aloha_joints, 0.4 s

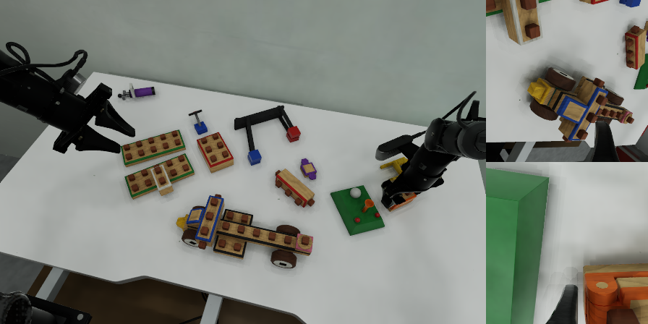R joints -1 139 -88 1 43 -40, 426 -312 28, 1 0 -100, 59 -81 0, 79. L joints 22 95 -56 -45 64 11, 312 263 226, 19 -62 -76, 47 -63 62, 38. Camera 21 -22 643, 56 12 -82, 21 -98 0
[0.382, 1.661, -0.975, -0.792, 1.125, 0.197, 0.38, -0.017, 2.420, -1.540, 0.018, 0.758, -0.696, 0.79]

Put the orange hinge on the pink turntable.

[0.382, 1.661, -0.975, -0.792, 1.125, 0.197, 0.37, -0.010, 2.446, -1.537, 0.020, 0.741, -0.701, 0.79]
